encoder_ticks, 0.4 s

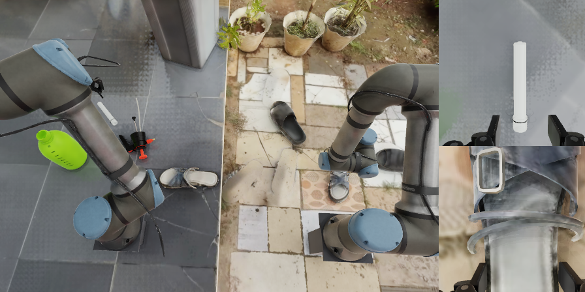R joints -90 -152 -130 13 89 -174, 392 -540 5, -1 0 -100, 11 99 0, 73. L joints -55 -121 -102 -49 90 -8, 564 639 279, -1 -1 -100, 69 -73 0, 51. Camera -114 0 1269, 42 5 -91, 5 -100 -3
1019,313,567,2200,3059,63,73,1425,668,889,1493,3076,1955,51

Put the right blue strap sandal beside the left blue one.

1092,495,480,2103,3057,315,33,1425,668,889,1493,3076,1955,51
